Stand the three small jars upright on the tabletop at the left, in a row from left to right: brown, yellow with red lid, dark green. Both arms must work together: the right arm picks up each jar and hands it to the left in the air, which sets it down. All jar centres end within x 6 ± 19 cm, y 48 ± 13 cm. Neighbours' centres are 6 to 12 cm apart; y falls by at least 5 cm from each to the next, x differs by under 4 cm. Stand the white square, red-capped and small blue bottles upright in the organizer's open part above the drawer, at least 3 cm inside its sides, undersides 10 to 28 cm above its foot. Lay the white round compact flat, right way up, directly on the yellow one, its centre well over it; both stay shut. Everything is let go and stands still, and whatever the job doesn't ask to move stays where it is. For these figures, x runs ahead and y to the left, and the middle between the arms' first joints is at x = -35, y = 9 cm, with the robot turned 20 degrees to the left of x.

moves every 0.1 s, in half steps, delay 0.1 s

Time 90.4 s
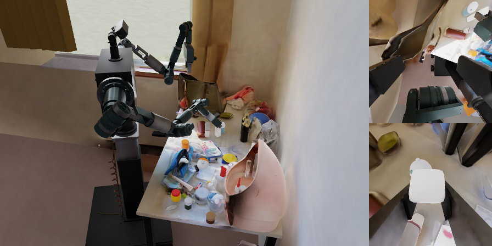C534 R554770640555577532551500414029e483708536 L504700702500600497515497401080e472705705

R502434467501498498500
R501436435501496498500
R503446396498494499500
R503448375500492500500
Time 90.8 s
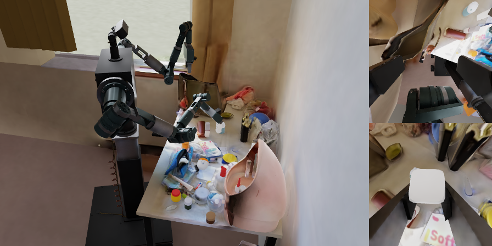C534 R554757632554577534553501415029e487710526 L504700702500600497515497401080e472705705

R506452368501492498500
R506454366499492497500
R507452364500492500500
R511450365500492500500
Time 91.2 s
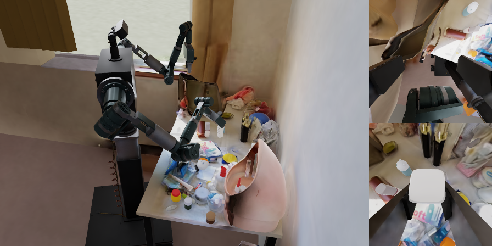C534 R554746605551577538559501419029e492715499 L504700702500600497515497401080e472705705

R513450364499490497500
R513450364499490497500
R515448364498490499500e489478379
R516446367500488500500e482474383
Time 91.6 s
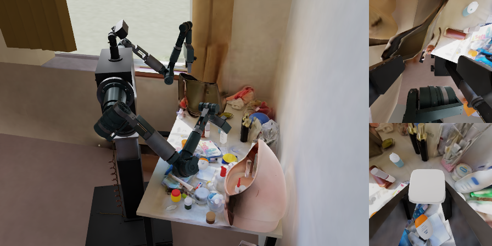C534 R556734574547577543566501425029e493710469 L504700702500600497515497401080e472705705

R519446366501488498500
R520446364499488497500
R517448365498488499500
R515450364500490500500
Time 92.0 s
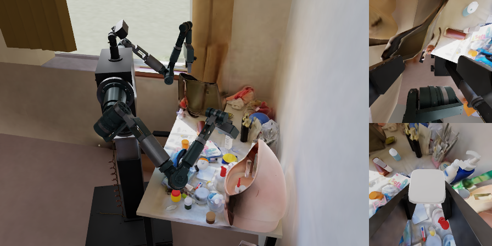C534 R558724550543577548573501432029e488703448 L504700702500600497515497401080e472705705

R516468361500498500500
R517486359498506499500
R521528379498518499500
R530560398498526499500
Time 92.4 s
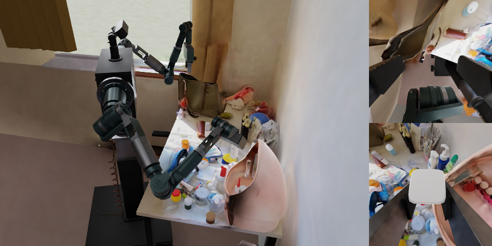C534 R563719520545576547571501430029e477694428 L504700702500600497515497401080e472705705

R530586432497522501500
R533596454499518502500
R526582477499510502500e484540512
R519564487e491538516
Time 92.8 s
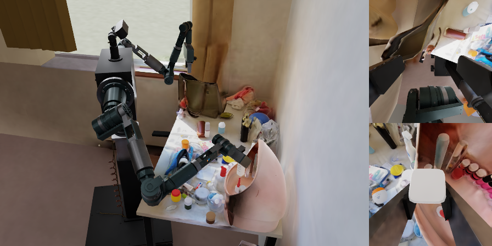C534 R569738509550577540562500421029e470696424 L504700702500600497515497401080e472705705

R511548499
R502540501
R500522500
R500508500
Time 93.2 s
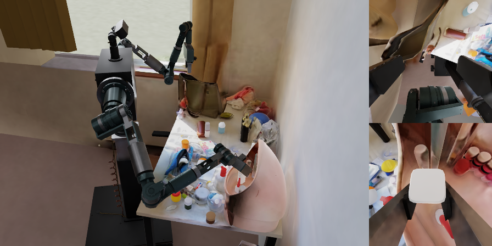C534 R569746509549577540562501422029e468701426 L504700702500600497515497401080e472705705

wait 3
R500502500
R500504500
R500504500
R500504500
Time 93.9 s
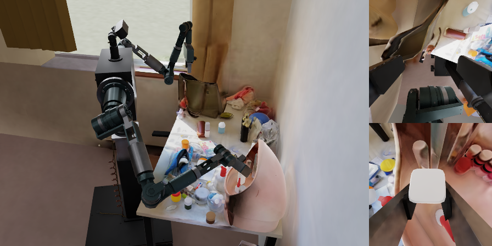C534 R570746509550577540562501422029e468701426 L504700702500600497515497401080e472705705

R500506500
R500506500
R500504500
R498504499
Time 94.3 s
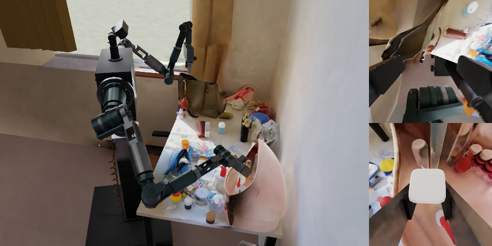C534 R570746509550577540562501422029e468702426 L504700702500600497515497401080e472705705

R500504500
R500500500
R500500500
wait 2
R500500500500500500516
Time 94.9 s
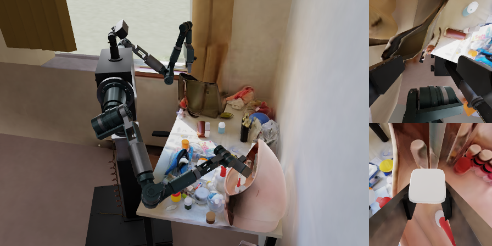C534 R570746509550576540562501422029e468702426 L504700702500600497515497401080e472705705

R500500500500500500516
R500502500500500500506
hold
hold
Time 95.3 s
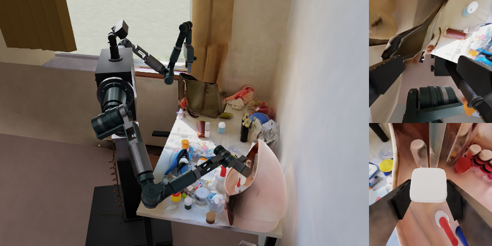C534 R570746509550576540562500422044e467701425 L504700702500600497515497401080e472705705

hold
R485478489
R472456477
R452452458500492500500
R434456444498486499500
R414486421496476499500
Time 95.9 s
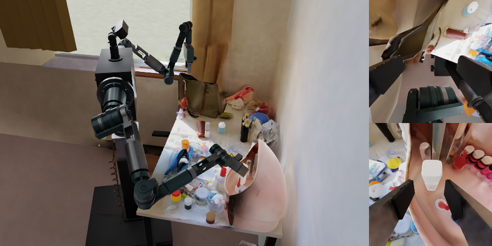C534 R560738502548576543566501425044e460685416 L504700702500600497515497401080e472705705

R398510410497466501500
R394532396495466503518
R397540394493468502518
R404556390495466503505e454414500
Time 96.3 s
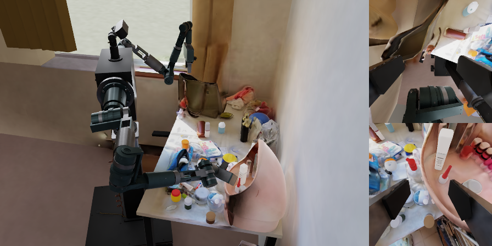C534 R539741486535576555584501446062e448655406 L504700702500600497515497401080e472705705

R416564392497464501500
R446580404500464500500
R472592414502466501500
R490590445502474501500
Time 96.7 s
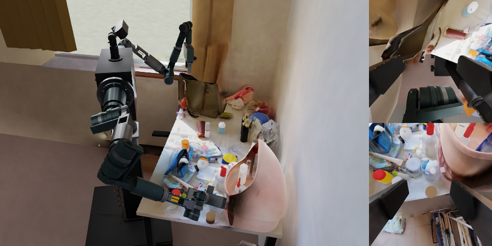C534 R526757465518576562596500472062e445652406 L504700702500600497515497401080e472705705

R499582470500482500500
R503560503500490500500
R505542523
R503518516
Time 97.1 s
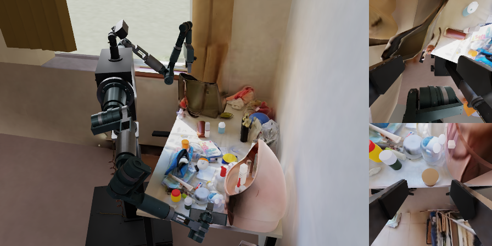C534 R527770462513577563598500479062e448664406 L504700702500600497515497401080e472705705

R500504506
hold
hold
R506520514
R513540531
